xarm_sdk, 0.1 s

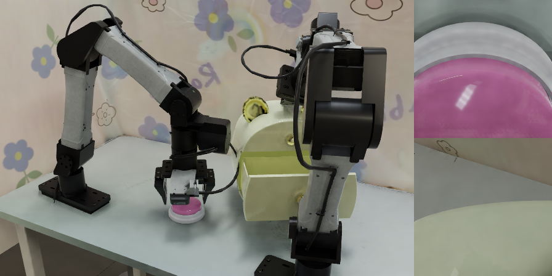R 276 -129 265, 47 62 -62, 58 -75 -31, 0. L 93 29 42, 6 5 -100, -57 82 1, 89. Camera -587 -455 549, 78 49 -39, 53 -85 0
right.set_servo_cartesian([276.1, -129.4, 264.6, -153.5, -46.1, 18.2])
right.set_gripper_position(0)
left.set_servo_cartesian([93.2, 29.4, 42.0, 179.5, 4.5, -145.1])
left.set_gripper_position(772)

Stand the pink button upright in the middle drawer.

right.set_servo_cartesian([271.9, -128.1, 252.9, -153.9, -43.8, 19.0])
left.set_servo_cartesian([92.4, 29.6, 35.8, 179.4, 4.6, -145.3])
left.set_gripper_position(776)
